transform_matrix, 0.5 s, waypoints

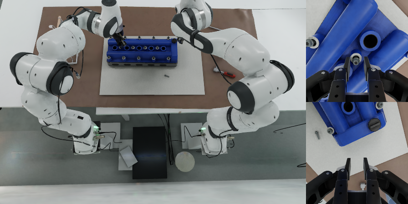R 480 -189 216, 0 -1 -100, 90 -44 1, 27. L 512 192 117, 0 1 -100, 78 63 1, 27. Camera -181 -22 1149, 29 0 -96, 0 -100 0
right matrix: 0.440 0.898 0.002 0.480 0.898 -0.439 -0.015 -0.189 -0.013 0.008 -1.000 0.216; gripper: 0.027
left matrix: -0.632 0.775 0.000 0.512 0.775 0.632 0.013 0.192 0.010 0.008 -1.000 0.117; gripper: 0.027

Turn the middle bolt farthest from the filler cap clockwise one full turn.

right matrix: 0.406 0.914 0.000 0.476 0.914 -0.406 0.006 -0.191 0.006 -0.003 -1.000 0.213
left matrix: -0.633 0.774 -0.001 0.509 0.774 0.633 0.013 0.191 0.011 0.008 -1.000 0.114; gripper: 0.028
